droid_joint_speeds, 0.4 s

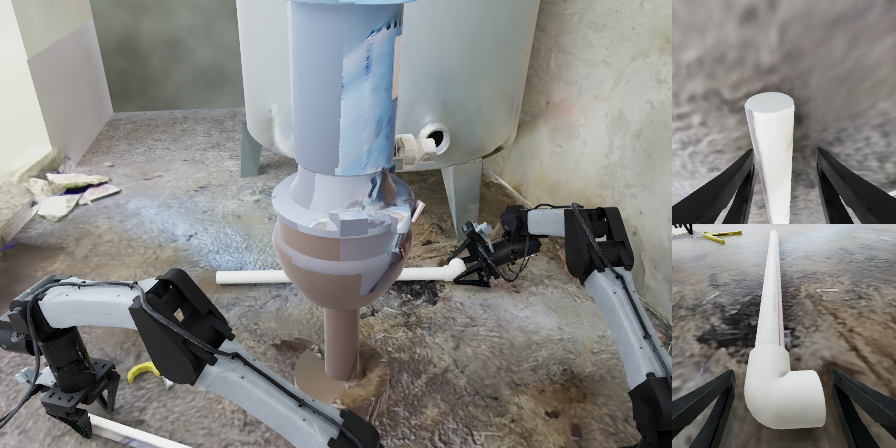R joints -2 157 129 -49 -65 -75, 546 -98 23, 13 90 -42, 99 -15 -2, 85. L joints 63 151 138 -84 0 0, 214 653 17, -5 -10 -99, 89 -45 0, 52. Camera -447 335 748, 86 -12 -50, -14 -99 0

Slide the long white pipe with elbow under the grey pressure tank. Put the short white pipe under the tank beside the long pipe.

[0.00, 0.00, -0.01, 0.00, 0.00, 0.00, 0.14, 0.00, 0.00, 0.01, -0.01, 0.00, 0.00, 0.47]
